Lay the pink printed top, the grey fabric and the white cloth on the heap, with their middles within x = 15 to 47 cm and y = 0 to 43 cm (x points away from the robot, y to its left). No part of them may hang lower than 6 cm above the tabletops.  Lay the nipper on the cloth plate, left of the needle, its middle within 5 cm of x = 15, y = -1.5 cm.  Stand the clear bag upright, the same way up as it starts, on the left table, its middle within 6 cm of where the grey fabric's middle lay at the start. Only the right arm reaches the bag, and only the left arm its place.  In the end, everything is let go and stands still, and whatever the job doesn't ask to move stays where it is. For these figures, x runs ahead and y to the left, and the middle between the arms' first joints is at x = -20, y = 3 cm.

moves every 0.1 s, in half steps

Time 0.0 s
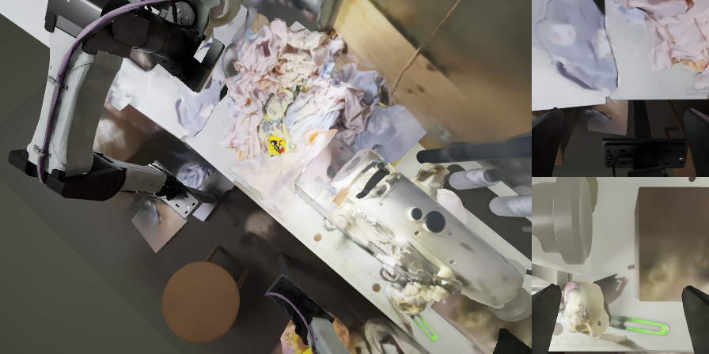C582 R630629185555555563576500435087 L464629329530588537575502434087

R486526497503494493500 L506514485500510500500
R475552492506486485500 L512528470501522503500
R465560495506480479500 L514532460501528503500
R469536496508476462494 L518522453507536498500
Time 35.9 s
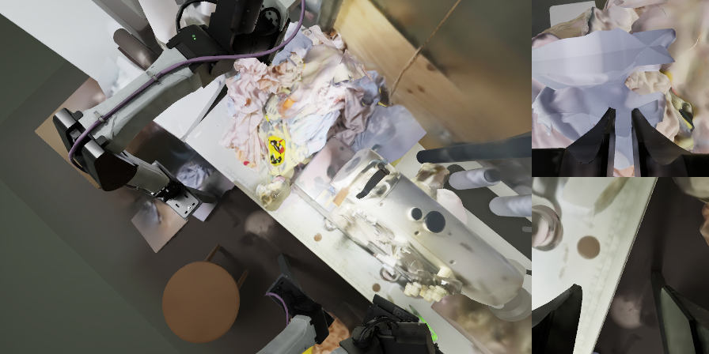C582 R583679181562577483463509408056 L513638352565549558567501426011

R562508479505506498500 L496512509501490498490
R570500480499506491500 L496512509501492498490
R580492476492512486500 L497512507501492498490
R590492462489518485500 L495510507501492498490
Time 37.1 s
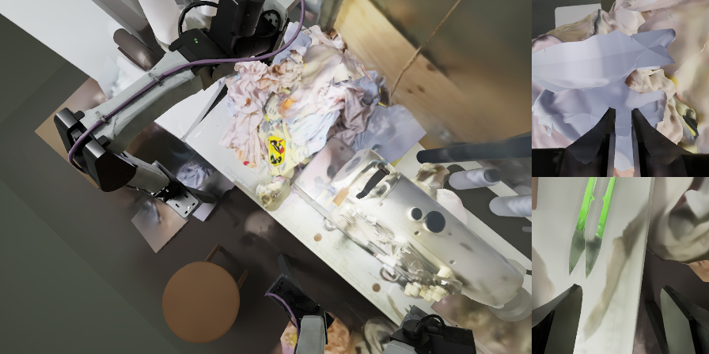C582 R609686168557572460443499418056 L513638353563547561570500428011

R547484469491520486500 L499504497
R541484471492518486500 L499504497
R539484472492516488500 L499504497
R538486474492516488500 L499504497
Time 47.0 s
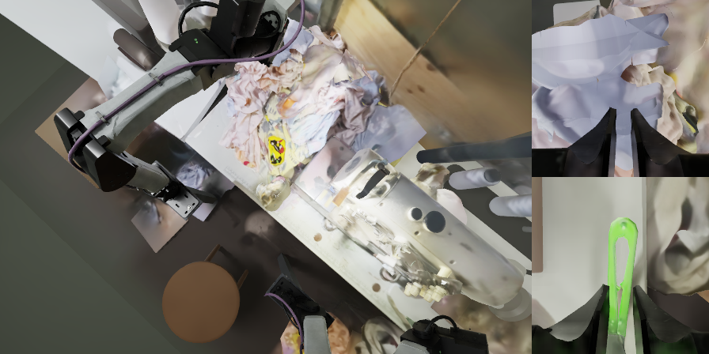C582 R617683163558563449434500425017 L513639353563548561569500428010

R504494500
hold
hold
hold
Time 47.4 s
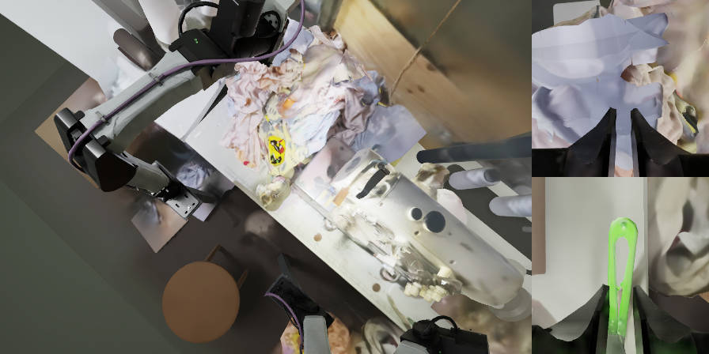C582 R617683163559562449434501425017 L513639353563548561569500428010

R476494516504492501490 L502498501500500500540
R451490532508484501490 L502500501500500500540
R426492546511478504490 L500500500500498500533
R424518539508480514490 L500498500500498500505
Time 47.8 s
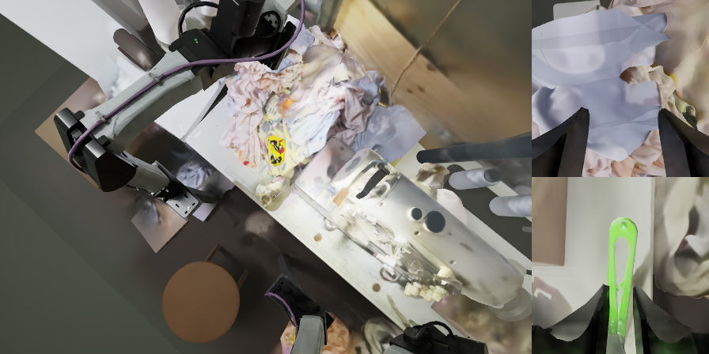C582 R614675165567558454438510422017 L513639353563548561569500428051

R417538547508478523490 L482484484
R409544552509474527490 L465468469
R395540560509470527490 L447456453
R413536545508476524490 L454460458
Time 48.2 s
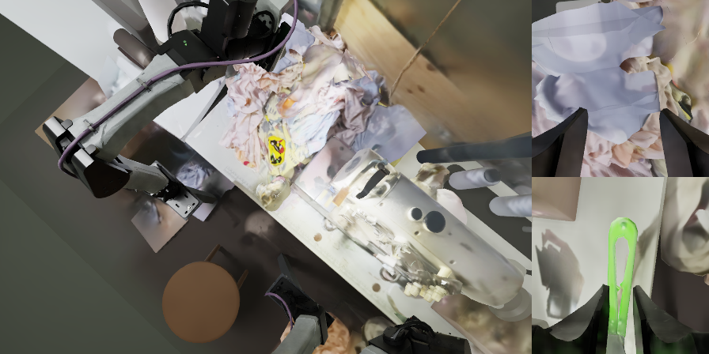C582 R605673172572560465447513416017 L509634349564547561569500428052

R415540546508478524490 L448470458
R409546550509476527490 L441488458496500505500
R397544560509472527490 L428494452493500506500
R414540544508480524490 L442494462496500505500
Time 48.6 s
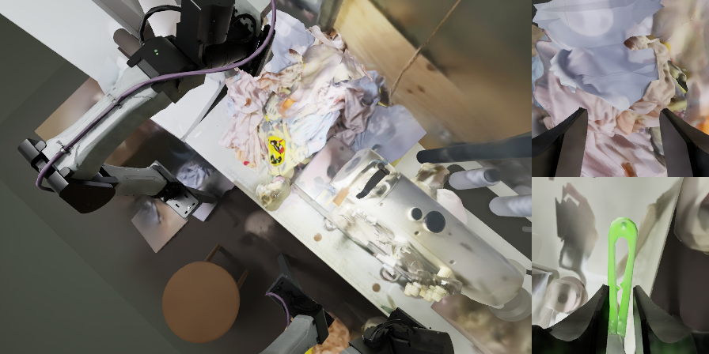C582 R595671180575562477459516410017 L501629343563546563571500429052

R416542544506480524490 L437502469493498508500
R414546548503478525490 L434518472488498515500
R406540560504474523490 L419534472482498519500
R423538538502484522490 L436530472485500516500
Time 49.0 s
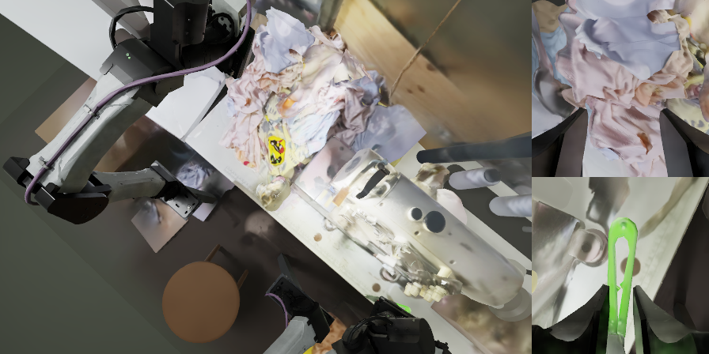C582 R586670190576564493474520405017 L490628341558551564574501433052

R426538531496486520490 L436534472484502513500
R427530533493486517490 L434538472484502513500
R422522545493482512490 L422546476483500517500
R440516521492492510490 L442536477486504514500
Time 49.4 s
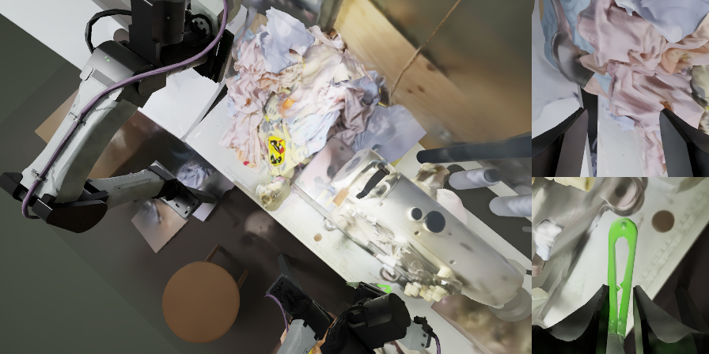C582 R575671201573568507491520403017 L479632340552557564577502436052

R449506514491498505490 L445536476487506512500
R451500520493496502490 L439538476485504511500
R443496536494488500490 L424544474484502513500
R459504516491496501490 L446534474486504509500
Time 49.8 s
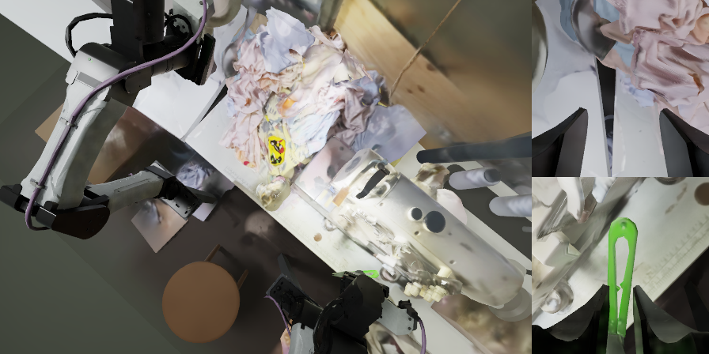C582 R566669210571567520504524403017 L467636340546563562579504439052

R463506511487500499490 L448534473485506511500
R461504517486496497490 L444536474485506511500
R450498534488488493490 L429544474482504512500
R467502517490496494490 L448536473486506509500
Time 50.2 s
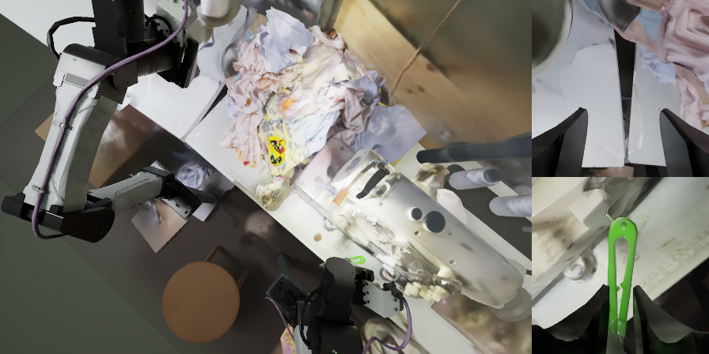C582 R557668218568568528515524404017 L456640339540569561581505441052

R473502513487502489490 L453536473486508509500
R469498518485502483490 L448540473484506509500
R457494533482496480490 L432546475483504510500
R476498518484502481490 L451538476484504509500
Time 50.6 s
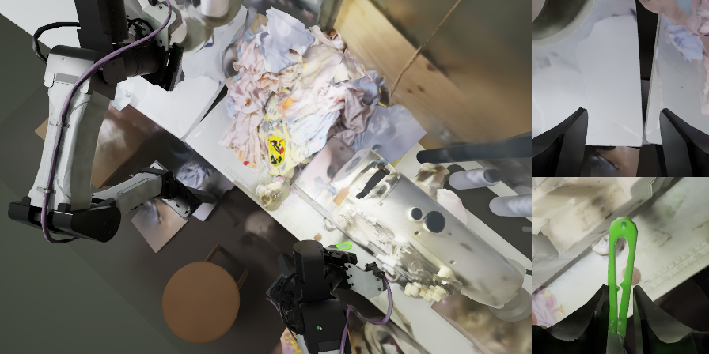C582 R548667227567567531523522405017 L446645338534574558582507444052

R480496512485504477490 L458540477484508509500
R476492516486500475490 L454546480484506509500
R462488530483492472490 L440556483481504510500
R478492517484496474490 L455550482480504507500
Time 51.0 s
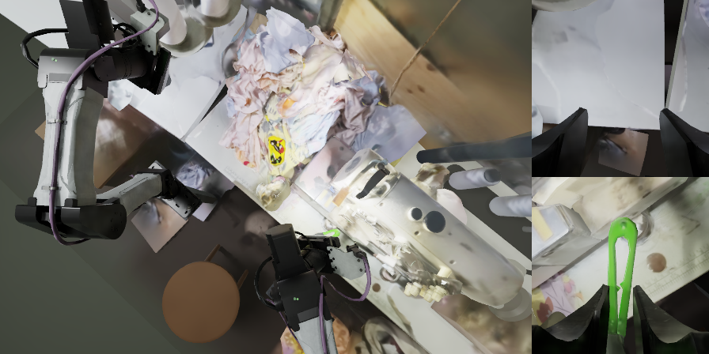C582 R540666235568565533528518406017 L436649338527578556583510446052

R482494514485496473490 L459552488484506509500
R478488517484494470490 L456558491486506509500
R466488532483490467490 L443566493489504513500
R480492518482492469490 L458550498492506510500
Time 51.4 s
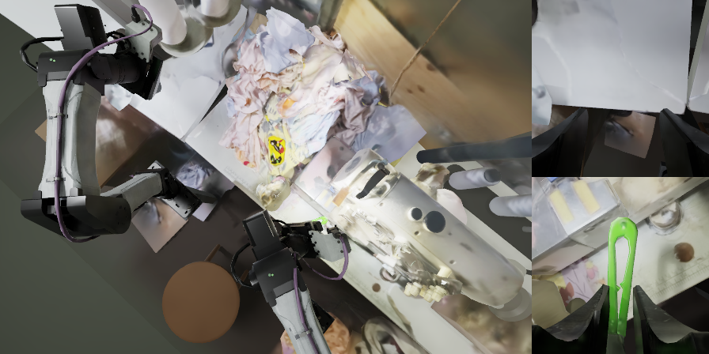C582 R532664243569563536534515407017 L427657336522583552583512446052

R491492522483492467490 L458548507496506511500
R494490532480488464490 L453550516497504514500
R487490551479484461490 L440562517496502516500
R494496532477486465490 L454550514497502514500
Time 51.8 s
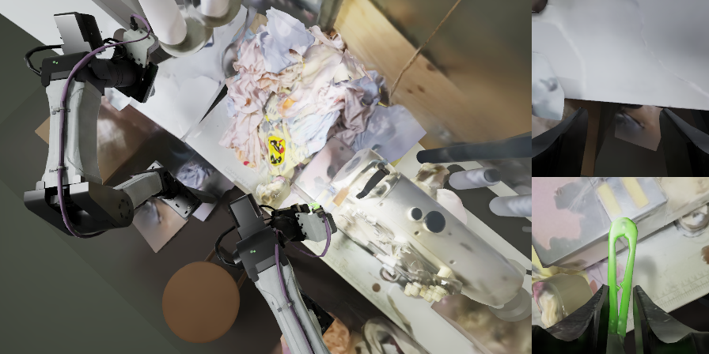C582 R527662252571559537538511408017 L420664338517585551583516446052

R514498536476488467490 L452550518499502514500
R531500547475490466490 L449554521500502517500
R536502566475490466490 L435566522497498518500
R537506549476492469490 L450554517496500516500
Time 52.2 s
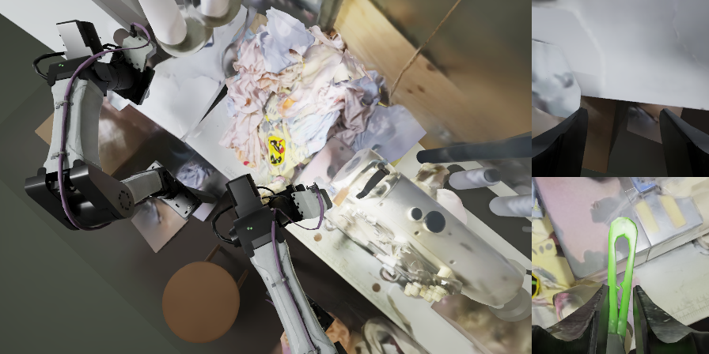C582 R527661260573557538542505410017 L413671340511586551582521447052

R543510545474492473490 L450550519498500516500
R550512548473492476490 L446552522500500517500
R559514562470494478490 L435568522498498521500
R546518542473496481490 L451554515496498516500
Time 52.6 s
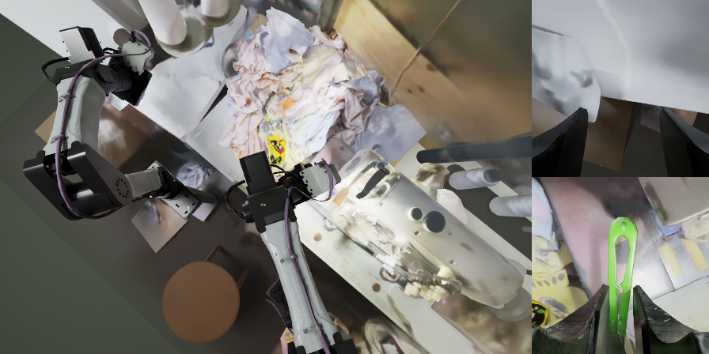C582 R534661272575556535544498410017 L404680342503587550581527448052

R541526533470496488490 L452548518498500516500
R538530524467496496490 L453542520500500515500
R542534525465498501490 L451548515499498514500
R538538517466498504490 L457550511497498514500
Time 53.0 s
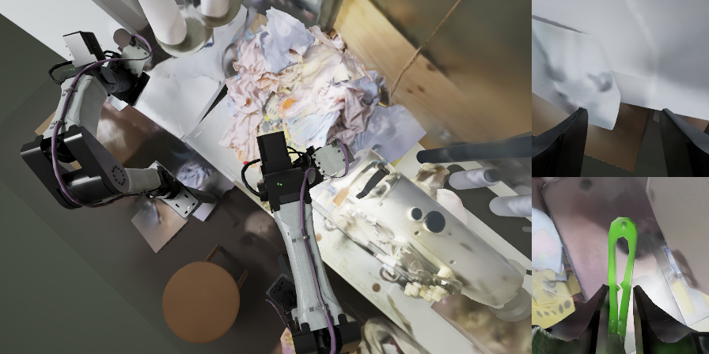C582 R539660278575558532544493410017 L399685345497586550580533449052

R526542510466496504490 L464540509497500512500
R513542499470496501490 L474530507499500508500
R504548489473496498490 L482520502
R501552481475498497490 L490518498
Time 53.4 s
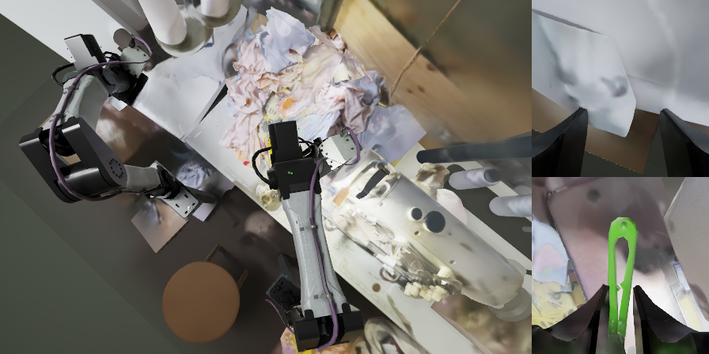C582 R542661282572562530545491411017 L395688347492585552578537450052

R502556479476498495490 L495518496
R504560480476500495490 L497518492494500500500
R504566478476500495490 L497520490494500500500
R504570478476500495490 L497520490494500500500
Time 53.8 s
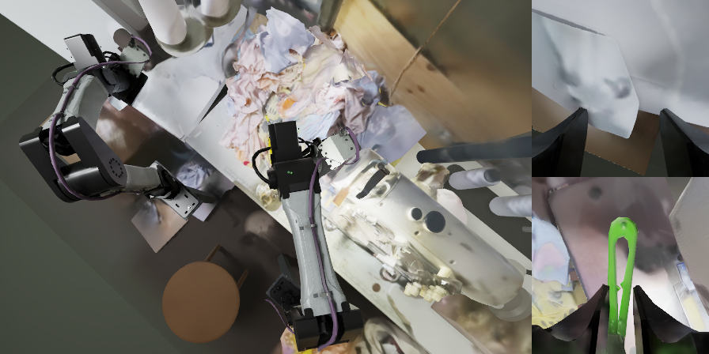C582 R542662282572563530545491411017 L394688347492585552578537450052

R504568478476500495490 L497518490494500500500
R504560478477500493490 L498510495
R504554478479500494490
R505552476477500493490
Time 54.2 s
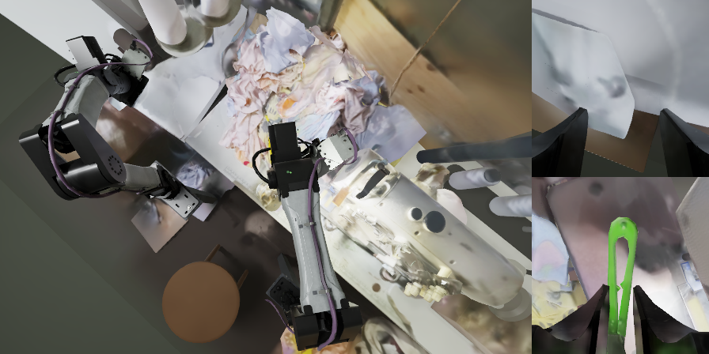C582 R542664282572563530546491411017 L394690346492586550578536449052

R505550476477500493490
R505548476477500493490
R505542476479500494490
R505524483485500494490
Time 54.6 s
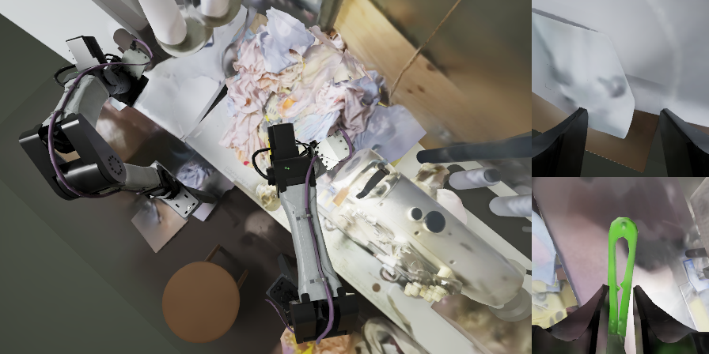C582 R542670281572564526545484412017 L394690346492586550578536449052

R505506487493500497490
R504498491
R504498491
R503496493
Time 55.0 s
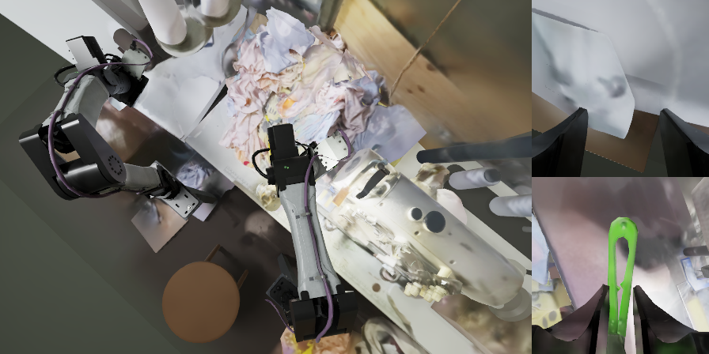C582 R542671280573564525546482413016 L394690346492586550578536449052

R502496494
R503496497
R503494499
R502494501
R502494501
R502494501
R502494501
R500496500
R500496500
R500496500
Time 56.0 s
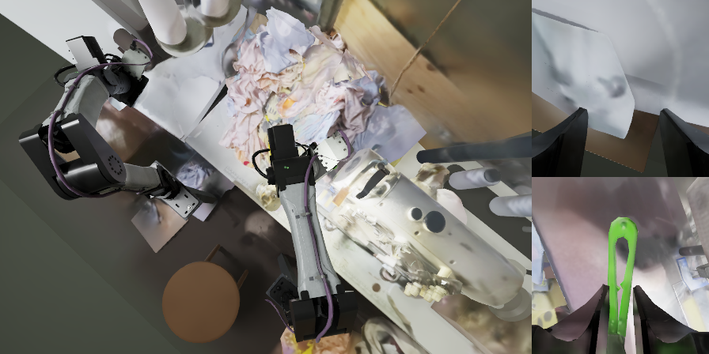C582 R543671279573564524545481413016 L394690346492586550578536449052

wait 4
L497504501500504500500
L493508502
L490512505500508500500
L491514507500510500500
L493512512502514501500
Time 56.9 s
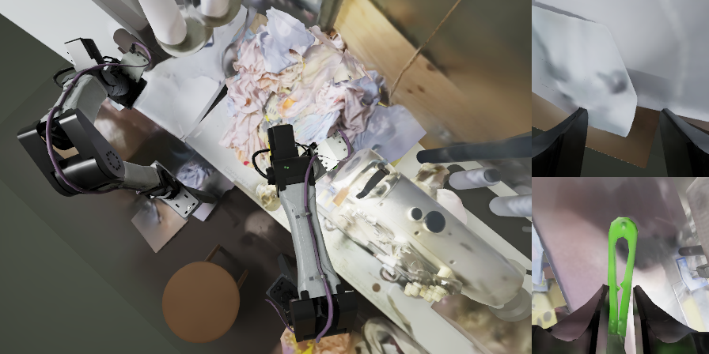C582 R543671279573564524545481413016 L391693345492588547577535447052

L496508516504514500500
L499508519507512498500
L503508520510510497500
L505512519510508497500
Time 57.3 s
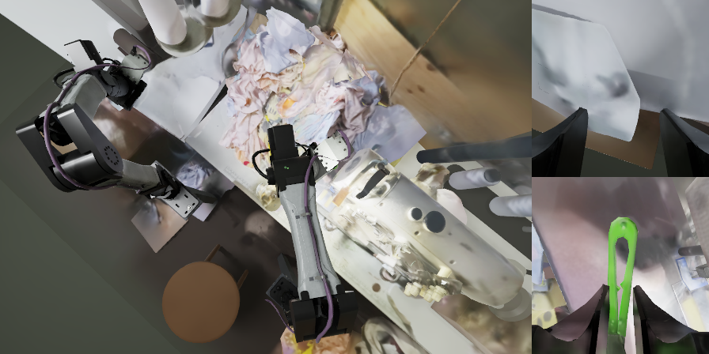C582 R543671279573564524545481413016 L390694345493588546575535444052

L507514516510506497500
L509520510508506497500
L510524508506504496500
L507522509506504496500
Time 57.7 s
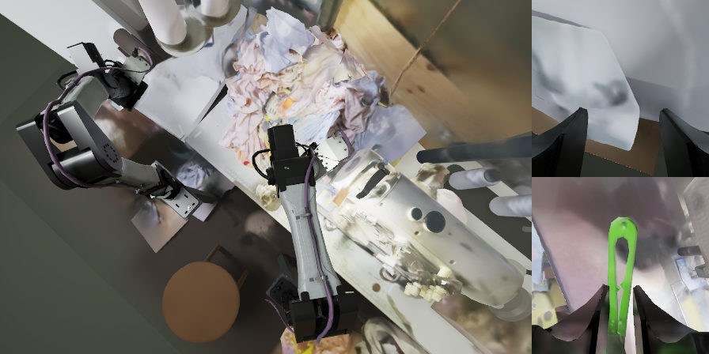C582 R543671279573564524545481413016 L390696346493588547575536444052

L506522511506504496500
L510526508506504496500
L511532504504504495500
L513538499502504494500
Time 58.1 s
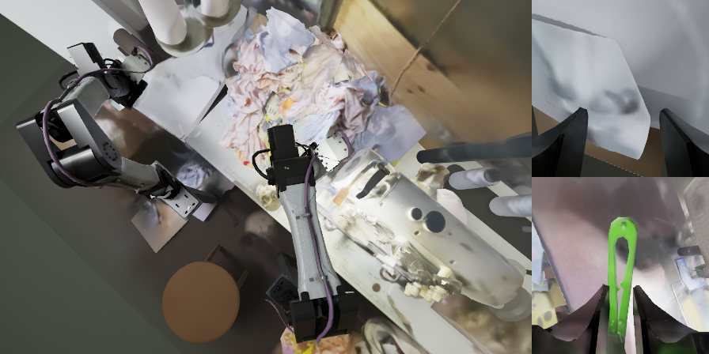C582 R543671279573564524545481413016 L389696348491586551574540446052

L516540493498504493500
L500500500500500500500
L500500500500500500500
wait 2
L502512501501500498494
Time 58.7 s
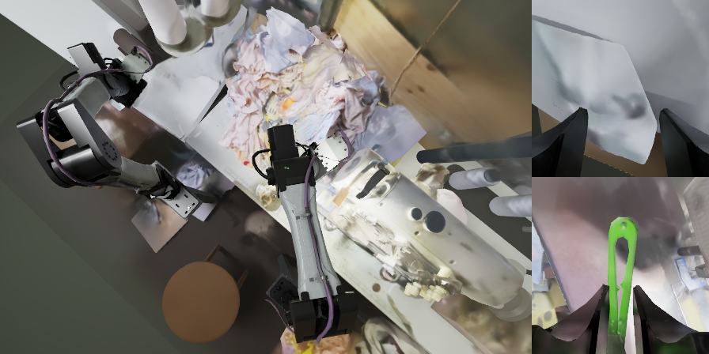C582 R543671279573564524545481413016 L389696349491585553574541447051

L502524501500500500494
L502524501500500500460
L503522499500500500460
L505520493499500497467
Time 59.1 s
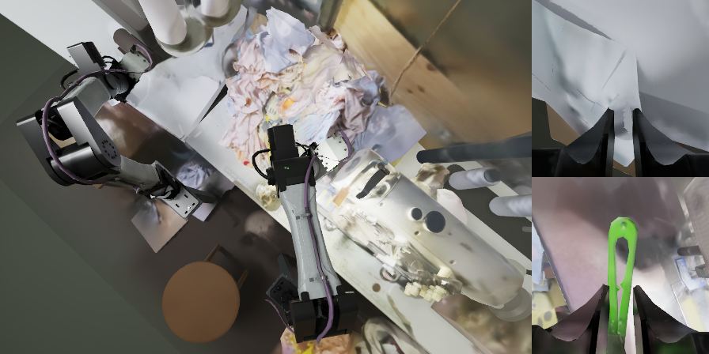C582 R543671279573564524545481413016 L387696352489582555573545448011

L511526483493500495488
L512528481491500494491
L511526483493500495491
L511526483491500494491
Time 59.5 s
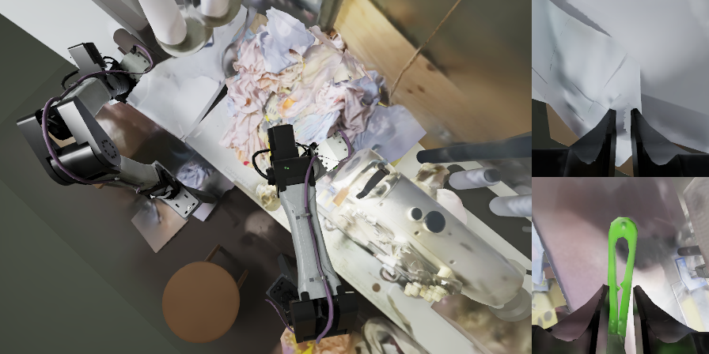C582 R543671279573564524545481413016 L387696352488582556573545448010

L511500483491500494491
L511474483491500494491
L517440483495500490491
L521406485500502483491
